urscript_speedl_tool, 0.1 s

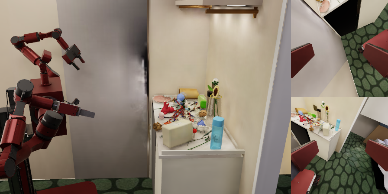R -256 492 1126, 87 38 31, 42 -28 -86, 92. L -509 491 2076, 53 83 17, -24 34 -91, 92. Base. Head 0 26. Camera 856, 0 34 94, 100 0 0

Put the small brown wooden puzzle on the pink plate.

speedl(in_tool([0.000, 0.000, 0.000, 0.00, 0.00, 0.00]), a=5) # right
rq_move(1) # right
speedl(in_tool([0.000, 0.000, 0.000, 0.00, 0.00, 0.00]), a=5) # left
rq_move(1) # left
set_base([0.048, -0.008, -0.04])
set_head([0.00, 0.00])
